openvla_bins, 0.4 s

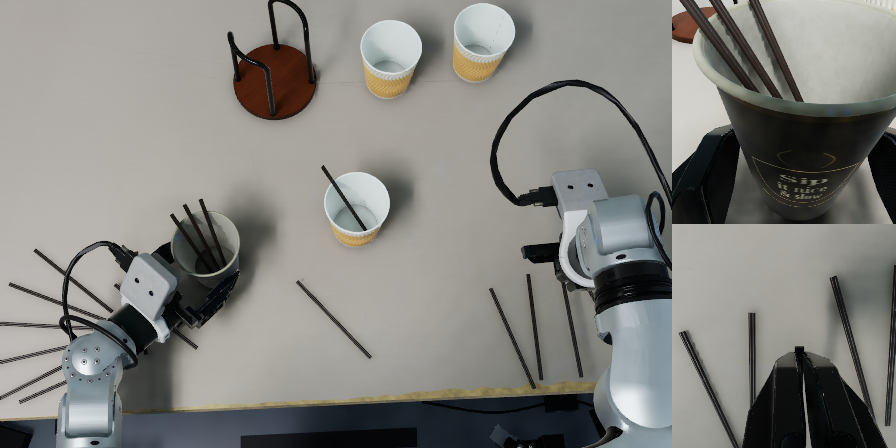R 249 51 921, -1 20 98, 99 -10 3, 3. L -139 39 935, 63 -61 48, 76 62 -22, 61. Camera 939, 0 -32 -95

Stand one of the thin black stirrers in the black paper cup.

77 84 96 164 88 118 0 128 128 128 128 128 128 181
